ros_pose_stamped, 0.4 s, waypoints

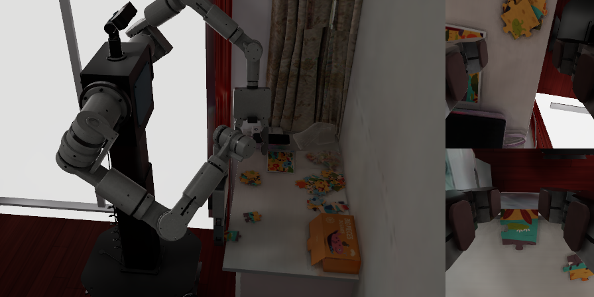R 395 -259 -3, -1 0 -100, 3 100 0, 61. L 479 172 83, 3 -22 -97, -99 -13 0, 101. Camera 539 -1560 1284, -9 82 -56, 99 10 0
right_pose: {position: {x: 0.3945, y: -0.2594, z: -0.0031}, orientation: {x: -0.017, y: -1.000, z: -0.002, w: 0.006}}
right_gripper: {position: 0.0613}
left_pose: {position: {x: 0.4788, y: 0.1722, z: 0.0830}, orientation: {x: 0.748, y: -0.655, z: 0.084, w: 0.076}}
left_gripper: {position: 0.1009}

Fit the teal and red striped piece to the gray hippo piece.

right_pose: {position: {x: 0.3950, y: -0.2597, z: -0.0055}, orientation: {x: -0.021, y: -1.000, z: 0.001, w: 0.006}}
right_gripper: {position: 0.0471}
left_pose: {position: {x: 0.4787, y: 0.1721, z: 0.0829}, orientation: {x: 0.748, y: -0.654, z: 0.082, w: 0.076}}
left_gripper: {position: 0.1006}
